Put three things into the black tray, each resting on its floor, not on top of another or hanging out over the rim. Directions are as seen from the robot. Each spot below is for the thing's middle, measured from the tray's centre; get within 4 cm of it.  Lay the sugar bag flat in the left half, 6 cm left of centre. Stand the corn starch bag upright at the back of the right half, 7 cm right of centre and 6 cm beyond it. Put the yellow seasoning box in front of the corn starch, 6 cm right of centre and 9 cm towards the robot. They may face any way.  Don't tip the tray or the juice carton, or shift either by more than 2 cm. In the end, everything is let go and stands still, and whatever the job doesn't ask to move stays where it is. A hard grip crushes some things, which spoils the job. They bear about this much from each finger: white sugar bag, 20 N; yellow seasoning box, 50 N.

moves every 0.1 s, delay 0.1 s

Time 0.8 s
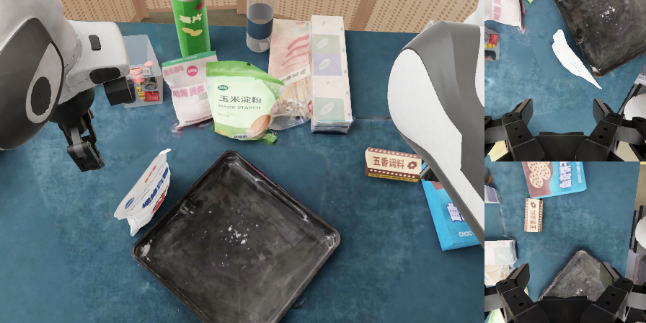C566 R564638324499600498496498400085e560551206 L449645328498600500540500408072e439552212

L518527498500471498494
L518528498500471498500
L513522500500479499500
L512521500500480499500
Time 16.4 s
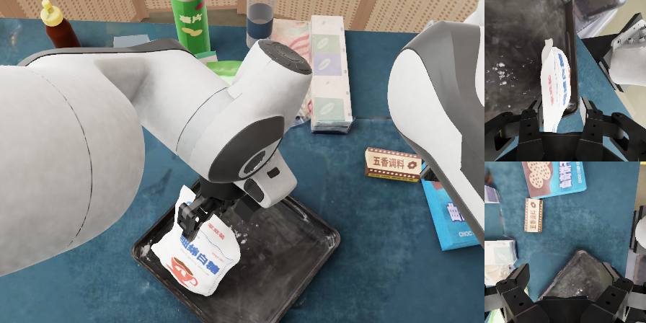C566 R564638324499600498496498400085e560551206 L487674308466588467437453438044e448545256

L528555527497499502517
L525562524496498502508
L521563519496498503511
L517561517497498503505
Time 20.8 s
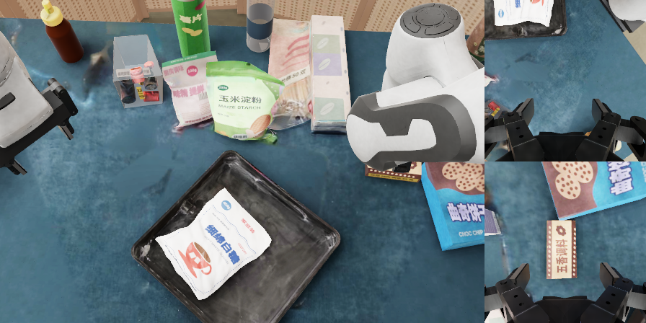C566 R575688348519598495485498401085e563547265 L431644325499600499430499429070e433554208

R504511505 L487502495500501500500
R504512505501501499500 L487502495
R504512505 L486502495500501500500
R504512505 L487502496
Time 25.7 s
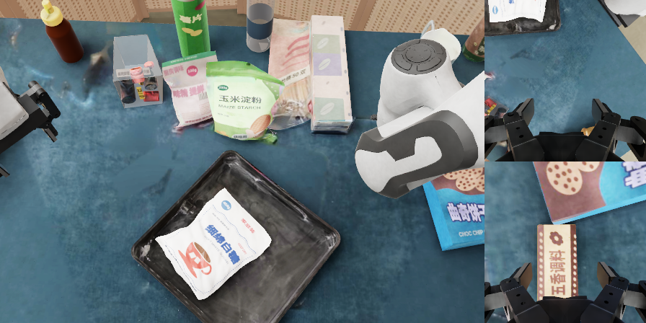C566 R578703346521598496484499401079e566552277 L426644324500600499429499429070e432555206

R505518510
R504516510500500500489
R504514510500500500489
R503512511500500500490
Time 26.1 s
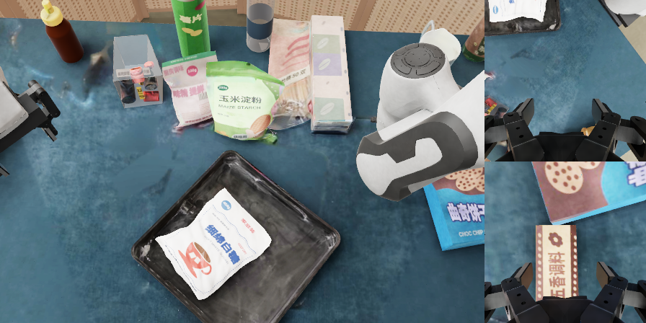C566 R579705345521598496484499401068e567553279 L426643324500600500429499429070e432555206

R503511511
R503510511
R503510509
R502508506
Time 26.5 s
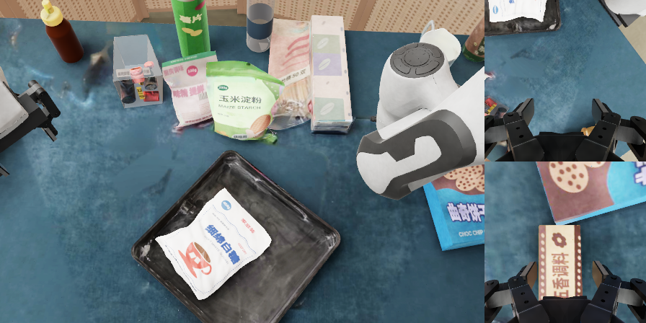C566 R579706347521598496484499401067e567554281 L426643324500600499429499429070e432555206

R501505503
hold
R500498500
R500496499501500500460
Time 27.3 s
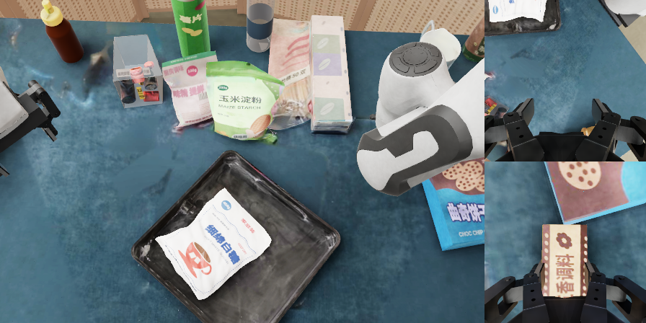C566 R579708349521598496484500401043e567555283 L426643324500600499429499429070e432555206

R500499496500500500460
R500499496500500500460
R500498497
R500498498
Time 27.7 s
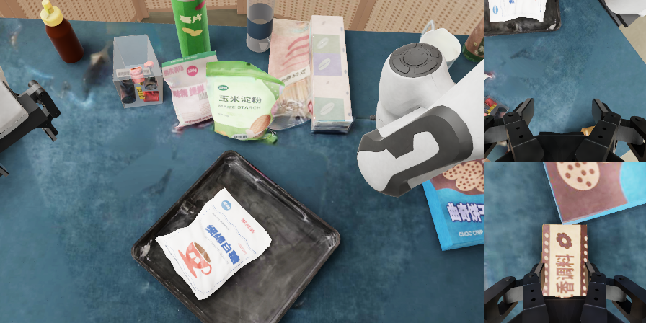C566 R580708349521598496484500401043e567555283 L426643324500600499429499429070e432555206

R500498498
R500498498
R500498499
R500498500
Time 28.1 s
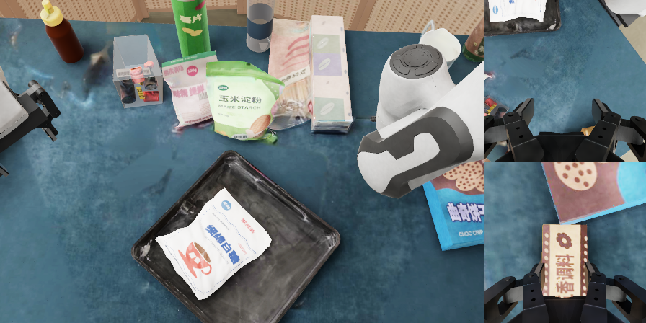C566 R579708348520598496484499401043e567555283 L426643324500600499429499429070e432555206

hold
hold
hold
hold
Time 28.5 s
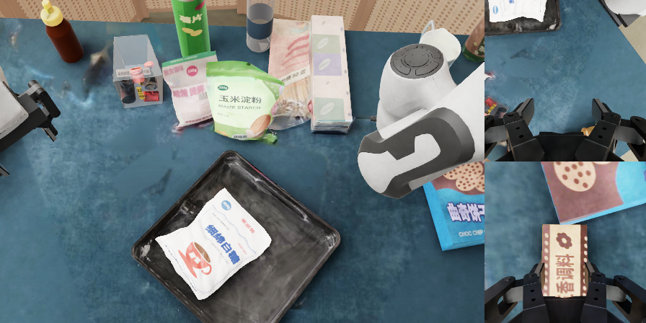C566 R579707348521598497484500401043e567554281 L426643324500600499429499429070e432555206

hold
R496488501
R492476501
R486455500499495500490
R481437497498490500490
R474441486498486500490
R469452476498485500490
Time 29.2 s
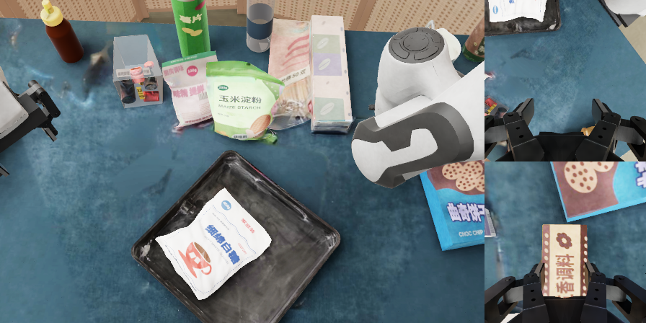C566 R576694350522598499490501400040e564550272 L426643324500600499429499429070e432555206

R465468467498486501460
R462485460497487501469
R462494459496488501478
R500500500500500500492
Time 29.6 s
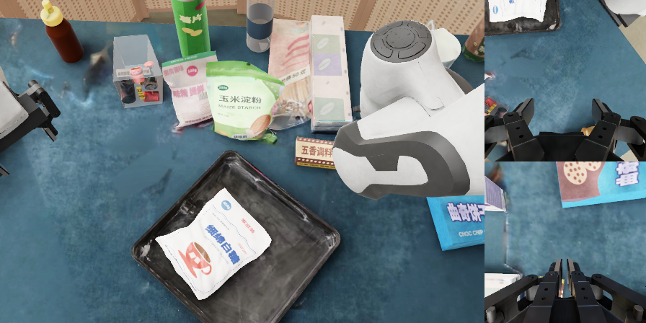C566 R564687342522597503503502400001e561545259 L426643324500600499429499429070e432555206

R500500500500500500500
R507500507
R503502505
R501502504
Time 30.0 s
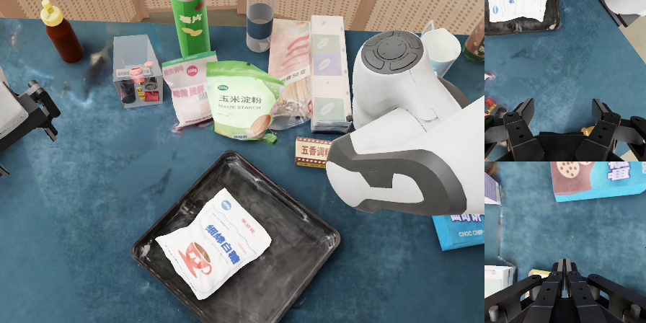C566 R564686341522597503503503400001e560545256 L426643324500600499429499429070e432555206

R501502504
R492503509499501501514
R484504514499502503512
R471506521498504504529
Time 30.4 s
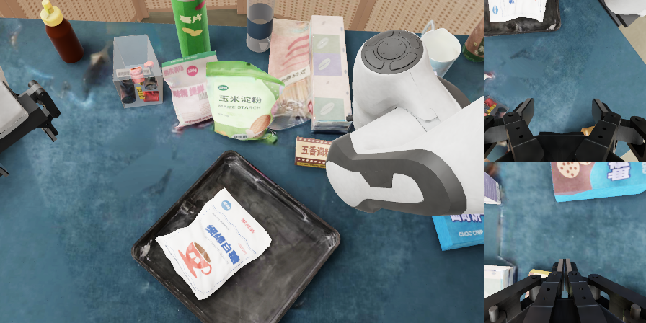C566 R564686342522597504503503400013e560545257 L426643324500600499429499429070e432555206

R461509526497506506517
R455513528496507507534
R457516526495507506522
R464517521494507505517
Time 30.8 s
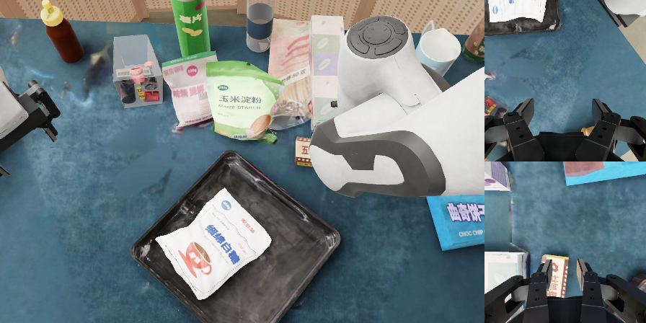C566 R554686349517598505498505400043e559546261 L426643324500600499429499429070e432555206

R471518517494506504522
R476516514495505504517
R479515511495505504517
R481513510495505504508
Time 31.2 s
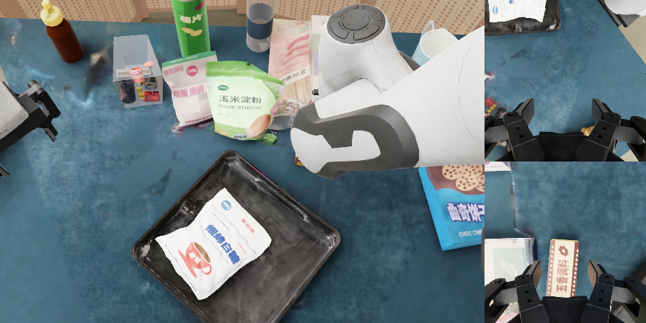C566 R548689353514599503494503400065e559548268 L426643324500600499429499429070e432555206

R482511509496504503500
R484510507496503503500
R484510506496503503506
R484511506496503503506
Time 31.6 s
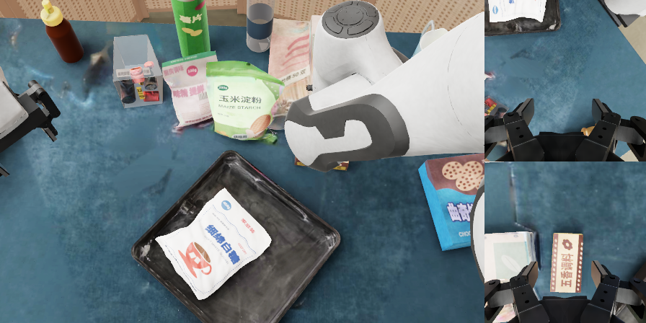C566 R546690355513599502492503400066e558549271 L426643324500600499429499429070e432555206

R484511506496504503506
R485510505496503503500
R487509504496503502500
R489508504496502502500
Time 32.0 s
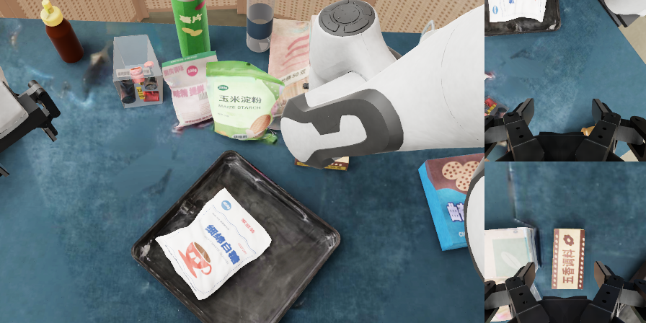C566 R544691356512599501491502400072e558549272 L426643324500600499429499429070e432555206

R490507503496502502500
R491507503496502502500
R491506502496502502500
R492506502497501501500
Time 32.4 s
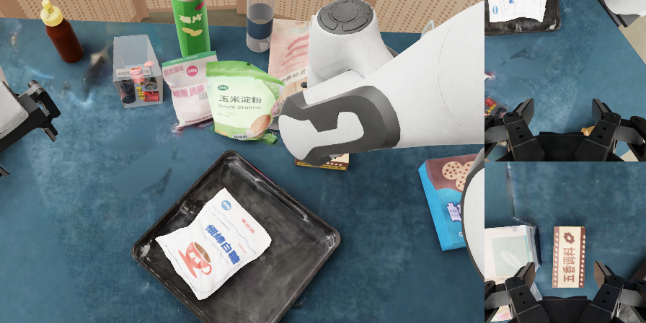C566 R543692356511599500489501401072e558550274 L426643324500600499429499429070e432555206

R495504502
R498503501
hold
hold
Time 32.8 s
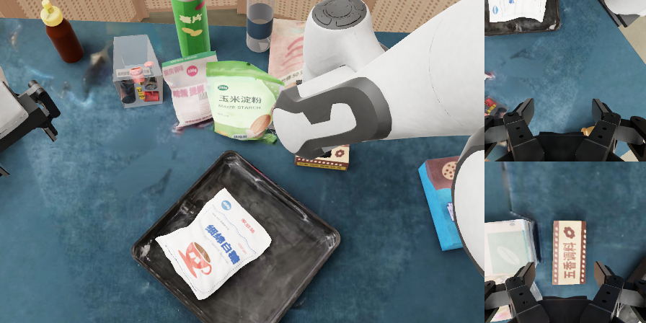C566 R542694357510599498489499401072e558551276 L426643324500600499429499429070e432555206

R502498499
R502497499
R502497499
R502497499
R502497499
R502497499
R502497499
R502497499
R502498499
R502498499
R501499498
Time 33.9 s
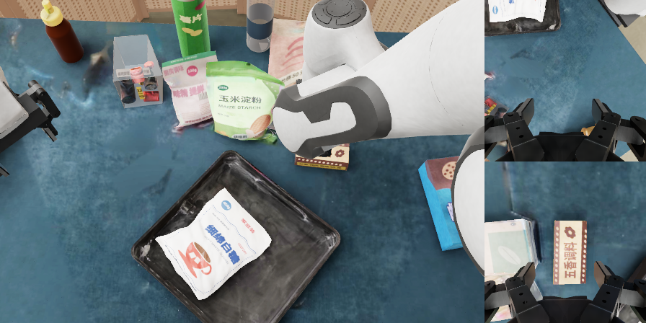C566 R542693357510599498489499401072e558551276 L426643324500600499429499430070e432555206

R501500498
R501501498
R501501498
R501501498
hold
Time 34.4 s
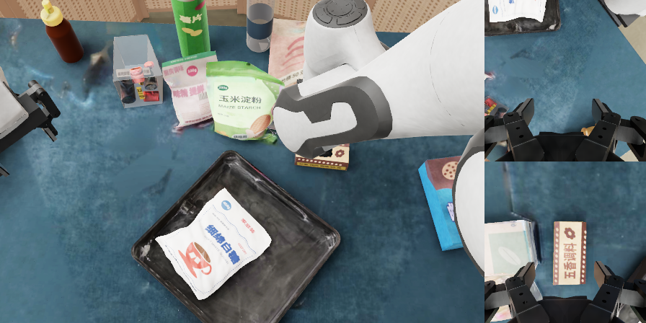C566 R542693357510599498489499401072e558551276 L426643324500600499429499430070e432555206

hold
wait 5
R499509498
R500518496500502500500
R500525496
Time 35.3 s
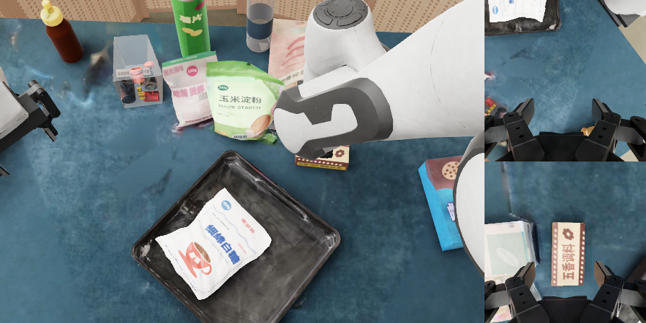C566 R542694355510599497489498401072e558551276 L426643324500600499429499430070e432555206

R500530498
R499531500
R498528503501502500500
R497525504
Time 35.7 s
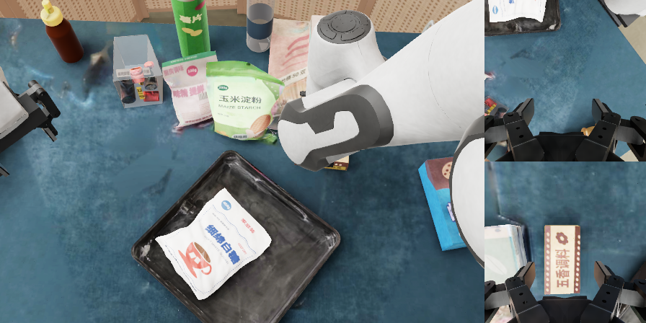C566 R543699353509600497488498401072e558552278 L426643324500600499429499430070e432555206

R497522505
R498520505
R498519505
R497517506
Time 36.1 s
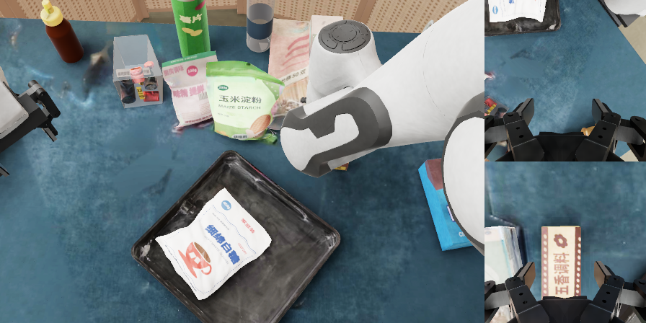C566 R544703353509600497488498401072e558554281 L426643324500600499429499430070e432555206

R497517506
R496518506
R496516506501502498493
R496514506501502498493
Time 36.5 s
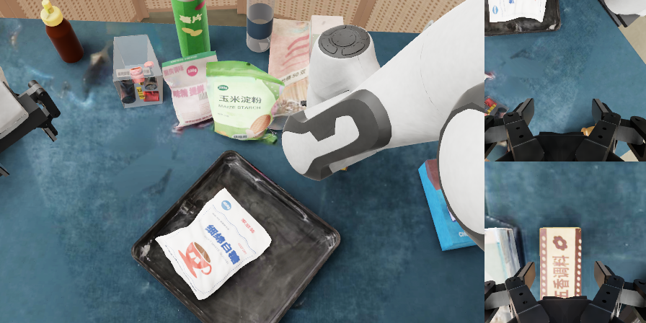C566 R544705353509600497488498401071e558554283 L426643324500600499429499430070e432555206

R496512507501502499494
R496510508
R496510508
R497509507
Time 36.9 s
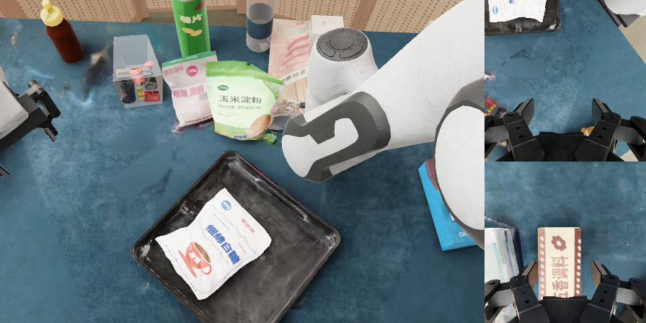C566 R544706353509600497487499401065e558555284 L426643324500600499429499430070e432555206

R497508506
R498505505
R499501503
hold
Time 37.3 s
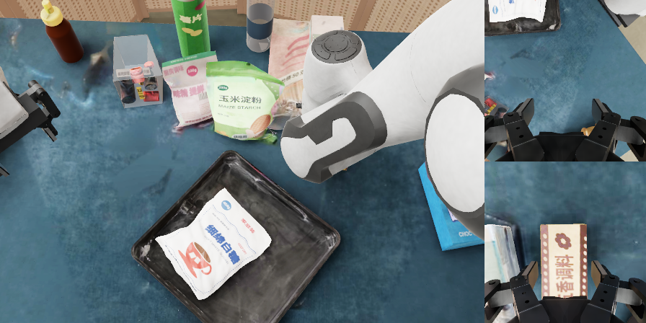C566 R543708355510600497486499401065e558557286 L426643324500600499429499430070e432555206

R501497500500500499460
R501497499500500499460
R501497498500500500460
R501497498500500500460
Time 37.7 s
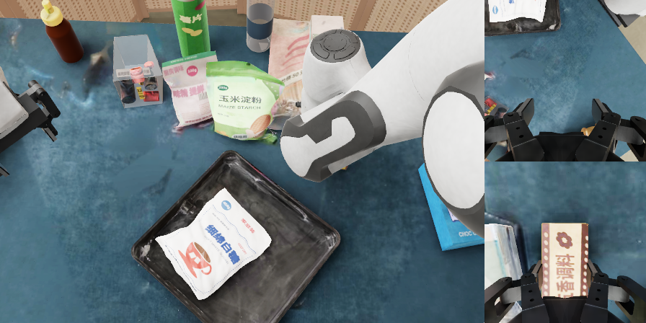C566 R543708355510599498486499401043e558557287 L426643324500600499429499430070e432555206

R501498497500500500460
R501498497500500500460
R501498497500500500460
R501498497
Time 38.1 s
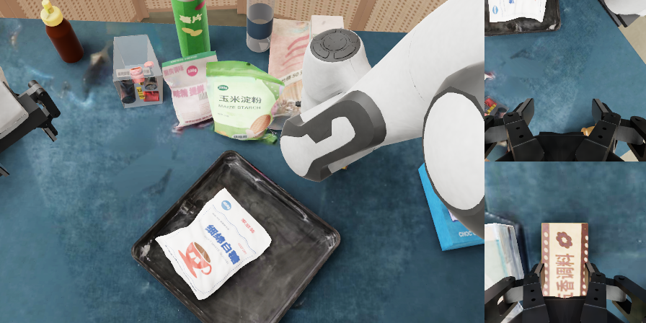C566 R543708355510599498486499401043e558557287 L426643324500600499429499430070e432555206

R501498497
R501498497
R501498497
R501498498
R501498498
R501498499
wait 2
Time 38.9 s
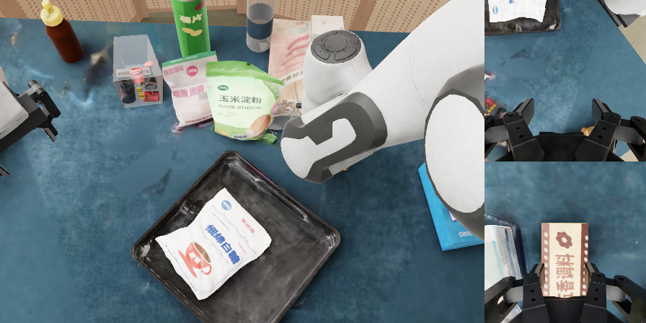C566 R543708354510599498486499401043e558557286 L426643324500600499429499430070e432555206

hold
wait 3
R500489501
R500478501
R496456499499494500490
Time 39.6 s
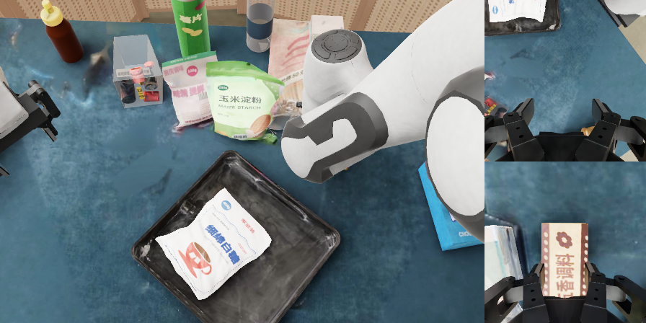C566 R543706355510599499486500401043e558555283 L426643324500600499429499430070e432555206

R492438496499488500490
R486441482499484500490
R483452469499484500490
R483467457498484500490
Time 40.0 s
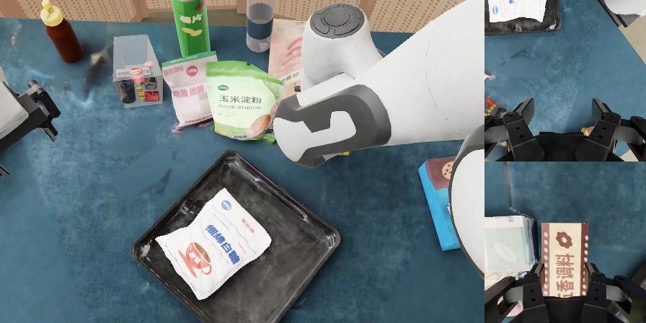C566 R540691354510599501497501400043e557550273 L426643324500600499429499430070e432555206

R483484450498485500490
R483493448498486500490
R481498448498487500490
R484498463499490501490
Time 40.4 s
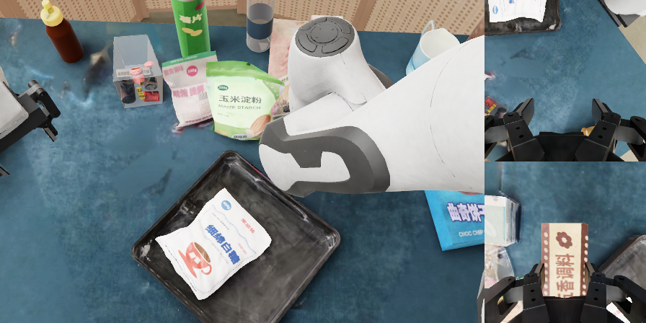C566 R535687340512599500510499401043e555546260 L426643324500600499429499430070e432555206

R483498465500489502490
R482497465500489502490
R480498460500487502490
R484497468500490502490
